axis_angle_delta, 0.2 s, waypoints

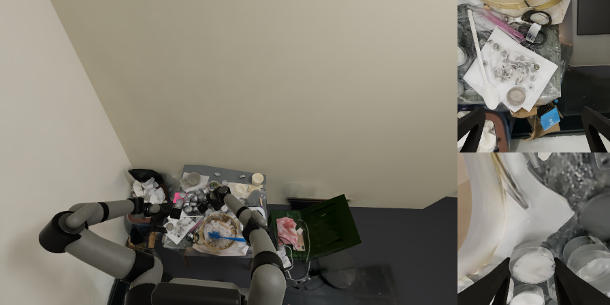R 518 22 20, 0 0 -100, 72 69 0, 39. L 350 232 155, -1 -30 -95, -100 5 -1, 89. Camera -68 -53 1177, 65 2 -76, 6 -100 3

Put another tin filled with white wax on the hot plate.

right position: 0.1 -0.5 2.8; rotation: 0.65 0.50 0.57 0.5; gripper: 2.8
left position: 0.0 0.0 0.0; rotation: 0.57 0.46 -0.68 0.5; gripper: 9.0
